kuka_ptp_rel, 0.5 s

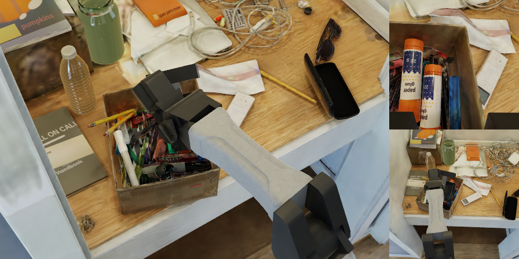R joints 14 150 142 -55 31 23, 567 65 76, 50 -40 -76, -36 -90 24, 24. Camera 72 322 940, 50 -25 -83, -45 -89 0

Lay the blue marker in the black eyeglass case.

PTP_REL {A1 -0.08, A2 0.06, A3 0.29, A4 -0.13, A5 -0.03, A6 -0.08}
GRIP(24.0)
